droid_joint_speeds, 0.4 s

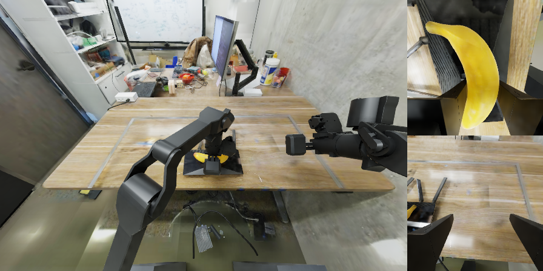R joints -14 78 65 -33 -11 -12, 379 -308 192, 71 3 -71, 5 -100 1, 86. L joints -34 134 121 -74 -2 61, 394 -4 59, 7 -1 -100, -99 8 -7, 34. Camera 84 27 539, 69 1 -72, 0 -100 -1

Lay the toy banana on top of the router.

[0.00, 0.00, 0.00, 0.00, 0.00, 0.00, 0.00, 0.00, 0.00, -0.05, 0.05, 0.00, 0.00, 0.32]
